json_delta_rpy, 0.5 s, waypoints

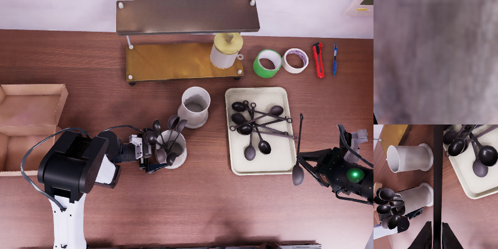R 255 -308 248, 47 51 -72, -39 -61 -69, 11. L 313 16 51, 8 -100 -5, -100 -8 0, 84. Camera 150 2 864, 29 -5 -96, -1 -100 5

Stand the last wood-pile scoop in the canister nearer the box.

{"right": {"position": {"x": 23.9, "y": 133.1, "z": 44.8}, "rotation": {"roll": 27.6, "pitch": 25.6, "yaw": -2.2}, "grip": 0.00}, "left": {"position": {"x": 1.7, "y": 0.9, "z": 1.1}, "rotation": {"roll": 0.3, "pitch": 0.5, "yaw": 0.5}, "grip": 0.75}}
